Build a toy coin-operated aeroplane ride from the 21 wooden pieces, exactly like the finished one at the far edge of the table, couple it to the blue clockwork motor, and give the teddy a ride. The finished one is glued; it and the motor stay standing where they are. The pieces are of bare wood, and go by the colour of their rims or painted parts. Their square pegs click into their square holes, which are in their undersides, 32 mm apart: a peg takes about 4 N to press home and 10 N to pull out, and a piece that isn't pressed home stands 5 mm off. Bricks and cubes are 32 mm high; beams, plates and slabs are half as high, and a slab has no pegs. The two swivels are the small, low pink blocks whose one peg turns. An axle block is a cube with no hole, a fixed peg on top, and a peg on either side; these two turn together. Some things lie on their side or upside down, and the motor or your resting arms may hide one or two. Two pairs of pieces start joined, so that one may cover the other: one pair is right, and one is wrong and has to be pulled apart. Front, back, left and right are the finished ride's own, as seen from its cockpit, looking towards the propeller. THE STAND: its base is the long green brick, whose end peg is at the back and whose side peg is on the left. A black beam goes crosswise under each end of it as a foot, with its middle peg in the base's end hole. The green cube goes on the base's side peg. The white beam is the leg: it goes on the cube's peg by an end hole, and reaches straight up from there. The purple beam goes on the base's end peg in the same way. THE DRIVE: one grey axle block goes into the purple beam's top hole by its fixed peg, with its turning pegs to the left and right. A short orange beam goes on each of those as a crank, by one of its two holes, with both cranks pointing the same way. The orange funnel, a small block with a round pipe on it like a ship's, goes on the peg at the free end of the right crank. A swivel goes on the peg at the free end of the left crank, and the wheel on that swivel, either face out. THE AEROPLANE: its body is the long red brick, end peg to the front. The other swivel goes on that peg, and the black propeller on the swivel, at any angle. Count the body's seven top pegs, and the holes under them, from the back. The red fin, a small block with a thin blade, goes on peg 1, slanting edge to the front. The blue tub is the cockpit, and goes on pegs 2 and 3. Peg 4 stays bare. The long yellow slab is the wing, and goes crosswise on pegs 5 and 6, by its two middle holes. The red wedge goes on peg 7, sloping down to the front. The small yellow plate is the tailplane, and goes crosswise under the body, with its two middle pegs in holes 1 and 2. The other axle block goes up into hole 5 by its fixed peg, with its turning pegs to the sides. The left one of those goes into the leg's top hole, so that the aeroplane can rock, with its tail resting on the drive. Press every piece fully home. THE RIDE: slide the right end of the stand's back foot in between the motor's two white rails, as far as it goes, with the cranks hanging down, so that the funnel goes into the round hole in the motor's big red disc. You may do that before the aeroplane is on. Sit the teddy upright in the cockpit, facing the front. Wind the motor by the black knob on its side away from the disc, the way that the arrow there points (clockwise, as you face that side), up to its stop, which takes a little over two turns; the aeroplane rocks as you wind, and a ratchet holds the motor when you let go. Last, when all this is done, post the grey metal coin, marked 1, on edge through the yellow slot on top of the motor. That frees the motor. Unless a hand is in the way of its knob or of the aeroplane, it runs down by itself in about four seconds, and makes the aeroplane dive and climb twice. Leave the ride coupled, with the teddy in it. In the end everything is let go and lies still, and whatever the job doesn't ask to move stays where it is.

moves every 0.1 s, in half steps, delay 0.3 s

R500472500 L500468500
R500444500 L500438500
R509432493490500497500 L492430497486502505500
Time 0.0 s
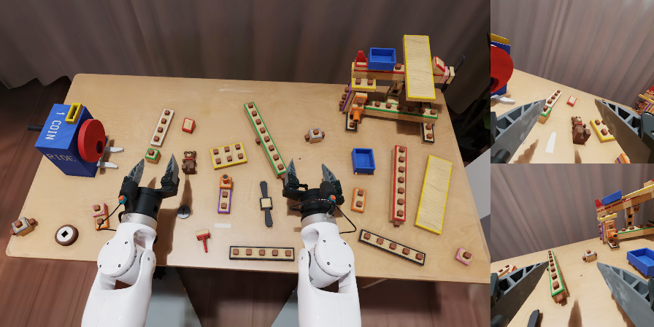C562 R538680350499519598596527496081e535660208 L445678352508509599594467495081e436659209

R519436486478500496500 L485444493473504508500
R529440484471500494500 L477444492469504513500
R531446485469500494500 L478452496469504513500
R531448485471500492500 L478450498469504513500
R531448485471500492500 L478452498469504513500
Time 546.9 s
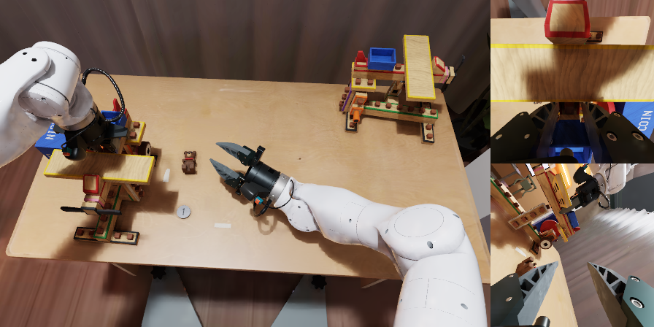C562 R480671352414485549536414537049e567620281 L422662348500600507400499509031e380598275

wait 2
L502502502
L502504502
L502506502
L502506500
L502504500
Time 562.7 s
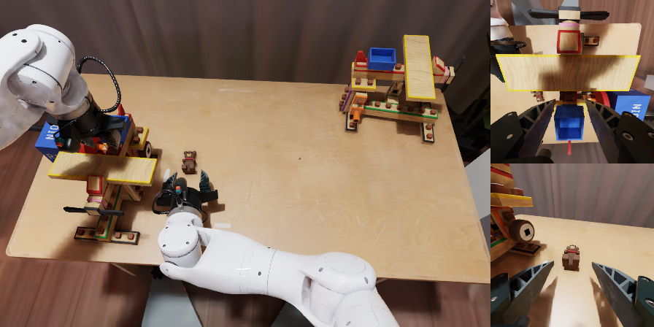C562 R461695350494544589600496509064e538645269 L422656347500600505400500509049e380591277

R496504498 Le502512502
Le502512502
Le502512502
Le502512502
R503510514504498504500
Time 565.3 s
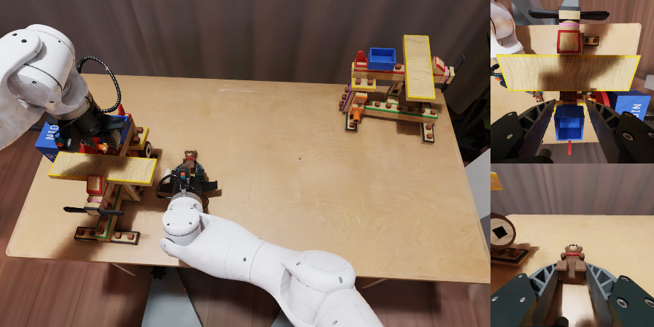C562 R460703361493545589600503506035e531645270 L422656347500600505400500509049e380591277

R502450498 L556482501503488494500
R512448495508496501490 L576478502503488490500
R523460492514492499490 L574480502501488490500e522514524
R533474485516490497490 L574482502499486490500e524516526
R535474483518490497490 L578494498495486488500
R539476481518488497490 L576500498493484489500
R540476479518488497490 L576500500493484489500
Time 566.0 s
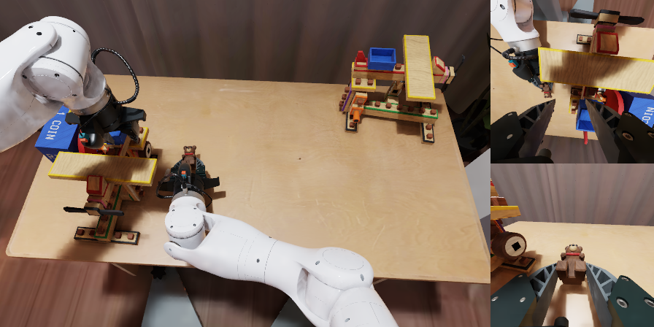C562 R463693359488539592599502512035e540644270 L438651348507599507400507496049e384592281

R527486488510492497490 L548500498495492492500
R527486486512492497490 L548502498493492491500e524516518
R531474481518488497490e553498482 L562504499487484487500e534520525
R538478479518486495490e558496477 L574506496485486487500
R542478476518486497490 L570506498483486487500
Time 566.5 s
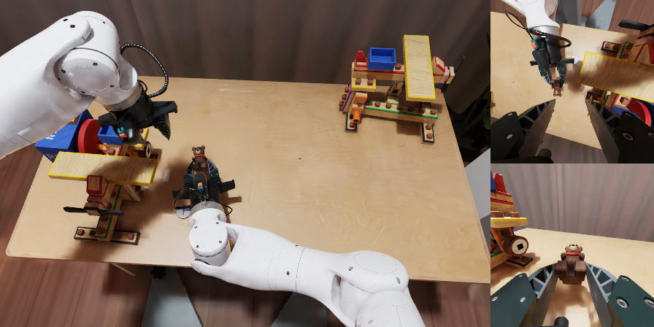C562 R469687355481527594598498520035e552643268 L452650348514599504402515485049e391594287

R546474474522486496490 L572508498479484486500
R540482479516488497490 L558510499483488487500
R540478479518486497490 L558516499481488488500
R542468474522484496490 L562520497477488488500
R539482481516490495490 L552518496481492490500
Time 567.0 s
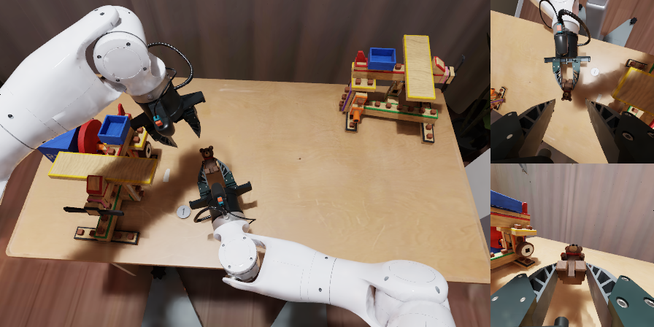C562 R478680350470511595594490531035e565641264 L469651348526596493408523469049e401597293

R535482483514492495490 L536514497485494493500
R529478482516490497490 L528512500487494493500
R531482485514490497490 L528510498490494495500
R523486488510492497490 L522510496492496497500
R515490493506496500490 L514506497494498497500
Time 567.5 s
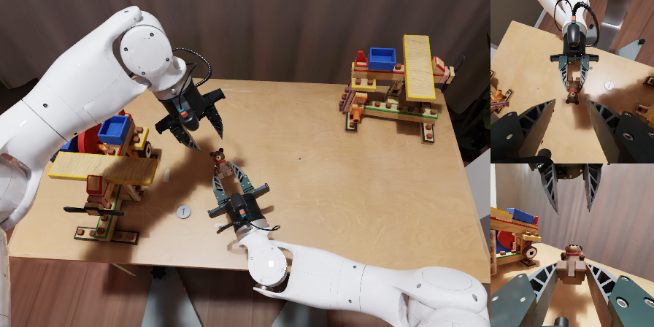C562 R486674344459498591590482540035e576636261 L481654348536592481413525459049e410599297

R511492493506496500490 L506504498
R509492493506496500490
R513494493506496498490 L502502496
R511492493506496498490 L502502496
R511492493506496500490
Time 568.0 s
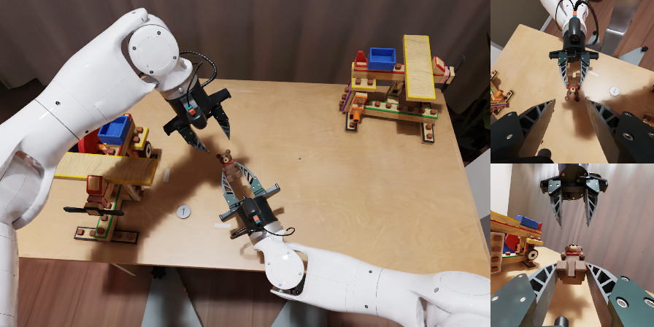C562 R490671342454491588587478543035e581633259 L484656348538590478415526455049e413601298

R509490493506496500490
R508496497
R504498500
hold
hold
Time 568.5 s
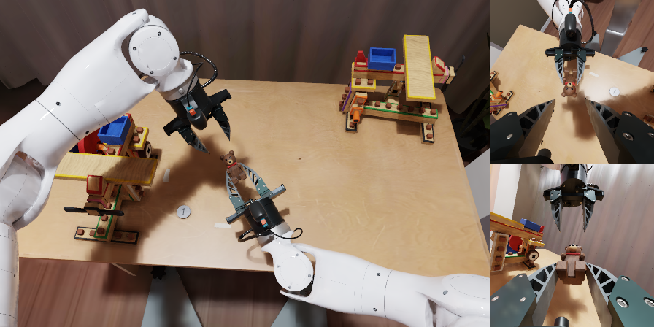C562 R493669340451488587586475545035e583632258 L484656348539589477414525455049e413601298

L508512497502504502500
L516522497502508502500
L518524495500508500500
L510522497
L506518498
L504516498e508524497
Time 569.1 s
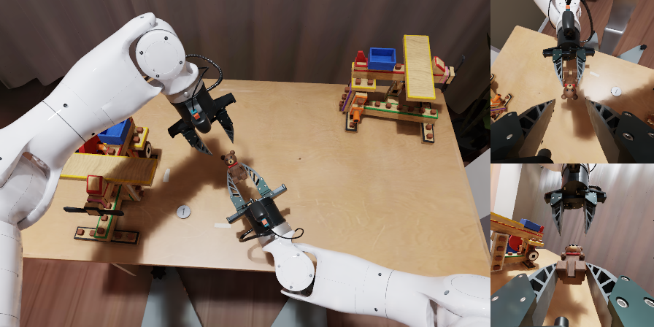C562 R493669340451488586586474545035e583631257 L486658347537590477413525458049e415602299

L504514498e510526497
L510514495
L508514495
L504510498
L500504500500500502460
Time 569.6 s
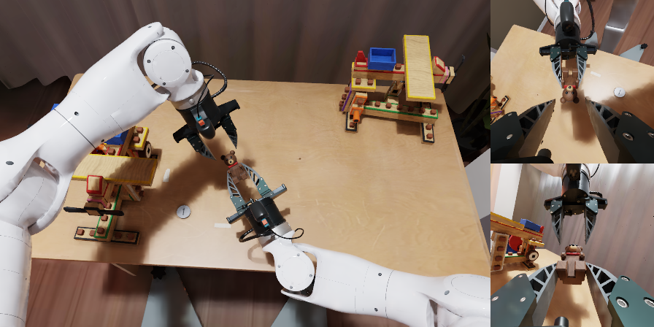C562 R493669340451488586586475545035e583631257 L488663346537590476412525459049e417606299

L500502502500500502460
L500500502500500500464
L498500502502500500465
L498500502502500500465
hold
